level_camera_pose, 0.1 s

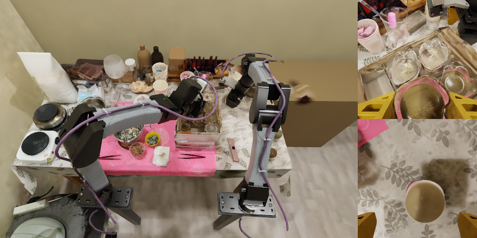R 257 784 630, -22 97 9, 49 3 87, 72. L 68 650 516, 42 61 67, 84 2 -55, 42. Camera 840, 0 84 55, 100 0 0
R564696407478597509549503587072 L517663379542561567584502445042

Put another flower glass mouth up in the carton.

R564699409478597512551501586072 L518664380544559568584501446000
